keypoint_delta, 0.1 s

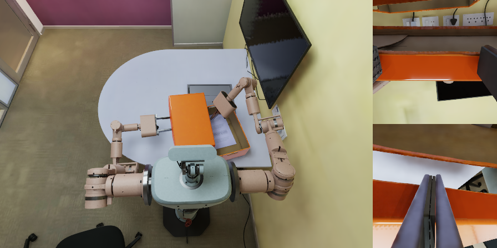R 194 1178 675, -47 84 -27, 47 -2 -88, 0. L -101 1179 633, 99 6 16, -15 -7 99, 81. Camera 1413, 1 88 47, 100 -1 0

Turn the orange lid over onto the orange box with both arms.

R508499503502502498504502499 L523499502500506503501498494
